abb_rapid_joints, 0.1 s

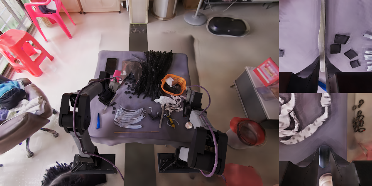R joints -15 78 33 -12 2 -9, 273 -315 26, 52 -18 -83, -15 -98 12, 18. L joints -7 110 70 -41 4 25, 344 191 15, 16 -9 -98, -53 -85 -1, 9. Camera -86 -23 886, 51 1 -86, -1 -100 -1
T_ROB_R: MoveAbsJ [-14.8,78.0,33.0,-11.8,2.4,-8.8], vmax, fine, tool0;
T_ROB_R: g_MoveTo 18.3;
T_ROB_L: MoveAbsJ [-6.9,109.8,70.3,-40.7,4.2,25.1], vmax, fine, tool0;
T_ROB_L: g_MoveTo 8.9;

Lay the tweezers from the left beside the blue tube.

T_ROB_R: MoveAbsJ [-14.8,77.8,32.8,-12.2,2.7,-8.9], vmax, fine, tool0;
T_ROB_R: g_MoveTo 5.0;
T_ROB_L: MoveAbsJ [-6.9,109.8,70.3,-40.7,4.2,25.0], vmax, fine, tool0;
T_ROB_L: g_MoveTo 0.0;
